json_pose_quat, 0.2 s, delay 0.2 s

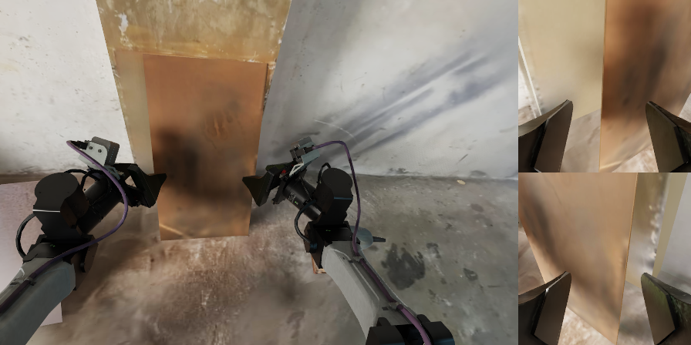R 414 -138 248, 81 59 -6, 57 -80 -19, 75. L 425 115 248, 85 -53 -3, -51 -84 20, 76. Camera 3 0 784, 60 -20 -78, -13 -98 15
{"right": {"position": [0.414, -0.138, 0.248], "rotation": [0.275, -0.710, -0.156, -0.630], "gripper": 0.075}, "left": {"position": [0.425, 0.115, 0.248], "rotation": [0.256, 0.707, -0.128, 0.647], "gripper": 0.076}}

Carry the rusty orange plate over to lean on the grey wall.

{"right": {"position": [0.425, -0.134, 0.258], "rotation": [0.274, -0.682, -0.146, -0.662], "gripper": 0.074}, "left": {"position": [0.427, 0.107, 0.255], "rotation": [0.272, 0.684, -0.138, 0.662], "gripper": 0.075}}
